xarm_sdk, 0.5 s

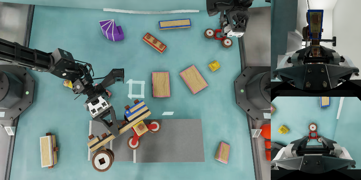R 250 -335 50, 1 0 -100, 100 -3 1, 53. L -137 59 144, -83 -56 -3, 1 -6 100, 31. Camera -131 8 668, 21 -1 -98, 0 -100 1
right.set_servo_cartesian([250.0, -335.1, 50.0, 179.6, 0.0, 88.1])
right.set_gripper_position(674)
left.set_servo_cartesian([-137.3, 59.0, 143.7, 91.5, 3.1, -55.7])
left.set_gripper_position(396)

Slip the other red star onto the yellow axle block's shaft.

right.set_servo_cartesian([236.2, -337.4, 11.5, 181.5, 1.0, 88.4])
right.set_gripper_position(688)
left.set_servo_cartesian([-133.6, 58.1, 140.9, 91.6, 2.2, -54.9])
left.set_gripper_position(2)
